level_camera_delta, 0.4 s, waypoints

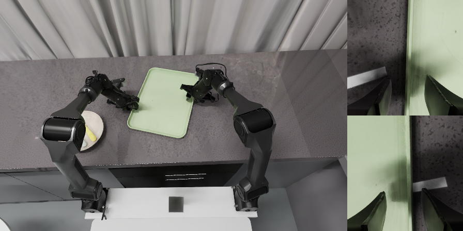R 77 779 588, -28 93 25, 92 33 -22, 37. L -199 778 541, 38 91 15, 91 -35 -20, 37. Camera 798, -1 84 54, 100 1 0

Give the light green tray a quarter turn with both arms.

R501517497498498499492 L500519493498500501493
